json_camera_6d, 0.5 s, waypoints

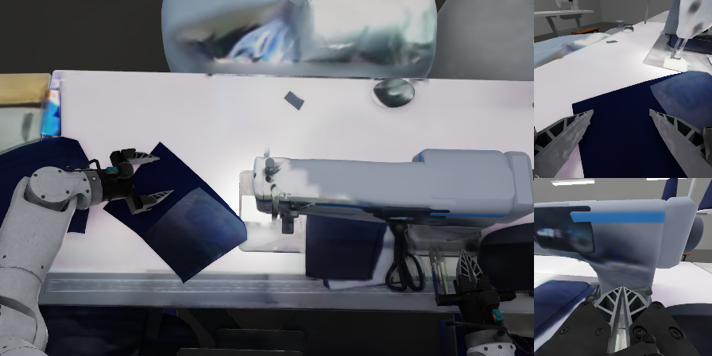R 381 149 1004, -6 -86 51, 100 -6 2, 0. L -236 -3 1155, 74 -16 65, 43 86 -27, 82. Camera 1112, 0 -30 -95
{"right": {"position": [0.381, 0.149, 1.004], "rotation": [-0.015, -0.506, -0.863, 0.998, -0.060, 0.017], "gripper": 0.000}, "left": {"position": [-0.236, -0.003, 1.155], "rotation": [0.519, -0.478, -0.708, 0.427, 0.863, -0.269], "gripper": 0.082}}

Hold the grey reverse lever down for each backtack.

{"right": {"position": [0.381, 0.149, 1.004], "rotation": [-0.015, -0.505, -0.863, 0.998, -0.059, 0.017], "gripper": 0.000}, "left": {"position": [-0.237, 0.031, 1.152], "rotation": [0.467, -0.569, -0.677, 0.575, 0.777, -0.256], "gripper": 0.083}}
